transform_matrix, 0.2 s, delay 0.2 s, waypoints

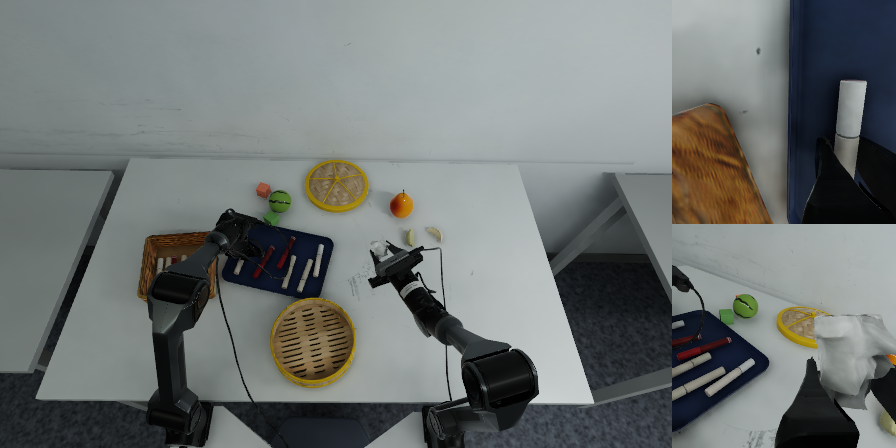R 376 -155 181, 87 43 -24, 47 -87 15, 43. L 440 241 19, 15 10 -98, -21 -97 -13, 24. Camera -103 -31 1045, 54 -1 -84, 1 -100 2
right matrix: 0.137 0.472 0.871 0.376 0.246 -0.868 0.431 -0.155 0.960 0.155 -0.235 0.181; gripper: 0.043
left matrix: 0.966 -0.212 0.148 0.440 -0.229 -0.968 0.104 0.241 0.121 -0.135 -0.983 0.019; gripper: 0.024

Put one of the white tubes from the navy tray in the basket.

right matrix: 0.136 0.467 0.874 0.376 0.241 -0.871 0.428 -0.156 0.961 0.153 -0.231 0.182; gripper: 0.038
left matrix: 0.965 -0.212 0.154 0.443 -0.229 -0.968 0.105 0.242 0.126 -0.136 -0.983 0.018; gripper: 0.023
